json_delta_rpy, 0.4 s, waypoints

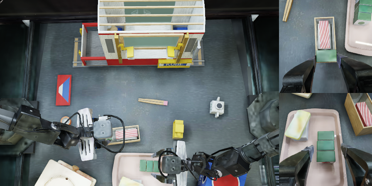R -145 -30 58, 4 81 -59, 100 -6 0, 48. L -44 124 92, 6 -58 -82, -99 -10 0, 37. Camera -147 20 976, 26 -1 -96, -2 -100 0

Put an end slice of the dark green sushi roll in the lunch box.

{"right": {"position": {"x": 1.0, "y": 0.5, "z": -0.8}, "rotation": {"roll": 0.1, "pitch": 0.1, "yaw": -0.7}}, "left": {"position": {"x": 1.8, "y": -8.0, "z": -10.0}, "rotation": {"roll": -0.1, "pitch": 0.1, "yaw": -0.9}, "grip": 0.00}}
